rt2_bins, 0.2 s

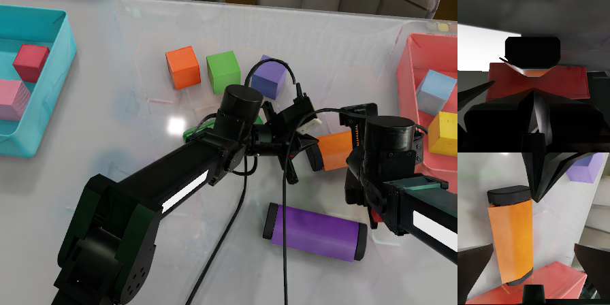R 539 -182 93, 73 7 -68, 66 20 72, 97. L 555 -119 67, 29 -86 -42, 95 31 0, 0. Camera 137 2 762, 48 4 -87, 8 -100 0

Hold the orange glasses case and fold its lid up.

0 128 129 127 128 128 128 1 128 128 129 128 128 128 255
